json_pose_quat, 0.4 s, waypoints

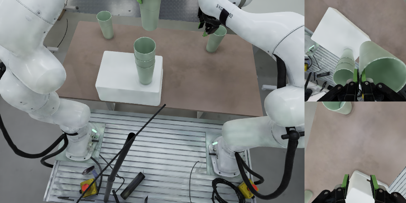R 441 -182 313, 7 3 -100, -89 -45 -8, 43. L 355 97 513, 5 -6 -100, 69 -72 8, 4. Camera -270 2 974, 43 3 -90, 10 -100 2
{"right": {"position": [0.441, -0.182, 0.313], "rotation": [0.032, -0.851, 0.525, -0.021], "gripper": 0.043}, "left": {"position": [0.355, 0.097, 0.513], "rotation": [0.038, 0.928, 0.370, 0.014], "gripper": 0.004}}

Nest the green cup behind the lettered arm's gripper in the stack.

{"right": {"position": [0.520, -0.268, 0.243], "rotation": [0.033, -0.798, 0.602, -0.023], "gripper": 0.042}, "left": {"position": [0.279, 0.101, 0.565], "rotation": [0.040, 0.942, 0.332, 0.016], "gripper": 0.000}}
